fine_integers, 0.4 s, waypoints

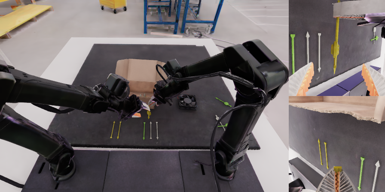R 276 -28 102, 2 69 -73, -4 -73 -69, 2. L 206 6 126, 29 -71 -65, -1 -68 74, 53. Camera -220 2 629, 72 0 -69, 0 -100 0
27574,-2830,10244,-23857,615,17,189,20629,642,12613,22945,1400,3400,5271

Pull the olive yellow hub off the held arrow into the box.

27582,-2825,10292,-23865,589,2,0,21541,-784,11219,22894,1065,3497,5372
